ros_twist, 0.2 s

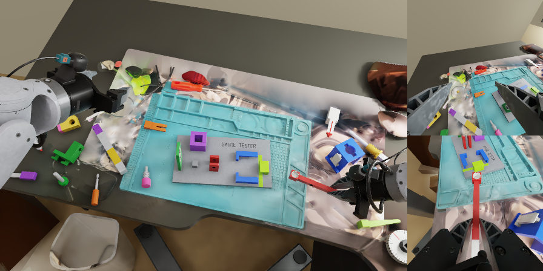R 382 -229 43, 12 54 -84, 97 -24 -1, 12. L 452 290 266, 76 -22 -60, -30 -95 -2, 83. Camera 83 40 790, 47 7 -88, 16 -99 0

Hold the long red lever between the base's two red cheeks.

right_twist: {linear: {x: 0.018, y: 0.144, z: 0.024}, angular: {x: 0.01, y: -0.01, z: 0.19}}
right_gripper: {position: 0.000}
left_twist: {linear: {x: 0.000, y: 0.000, z: 0.000}, angular: {x: 0.00, y: 0.00, z: 0.00}}
left_gripper: {position: 0.083}
